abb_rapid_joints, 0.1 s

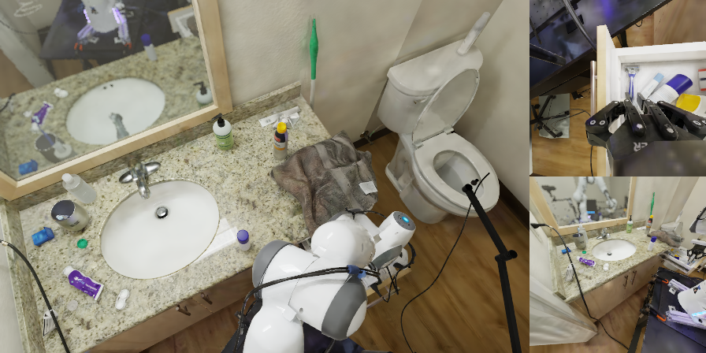R joints -63 34 -32 -123 21 129 7, 464 -58 -72, -35 0 -94, 45 88 -17, 22. Camera 99 64 1143, 37 27 -89, 59 -81 -1
MoveAbsJ [-63.0,33.6,-32.2,-122.9,20.5,129.4,7.3], vmax, fine, tool0;
g_MoveTo 21.9;

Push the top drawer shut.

MoveAbsJ [-62.8,27.0,-36.7,-121.2,16.6,121.9,6.8], vmax, fine, tool0;
g_MoveTo 21.6;
